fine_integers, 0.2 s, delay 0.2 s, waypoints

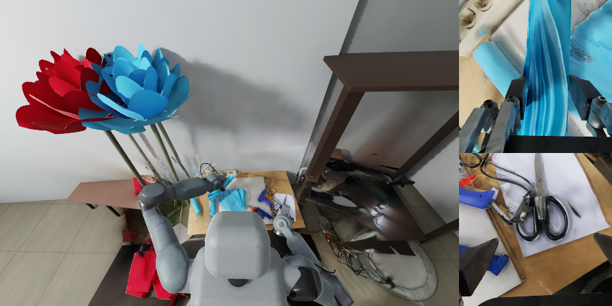R 425 -296 64, 52 -22 -82, -39 -92 0, 101. L 615 122 96, 44 -7 -90, -58 -78 -22, 44. Camera -125 0 1259, 68 4 -73, 3 -100 -3
42473,-29624,6365,28334,-5742,8857,10140,61461,12196,9563,-28044,10038,-6888,4352

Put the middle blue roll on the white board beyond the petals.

42472,-29613,6364,28313,-5699,8995,10140,64600,9394,9572,-27215,11882,-7172,0
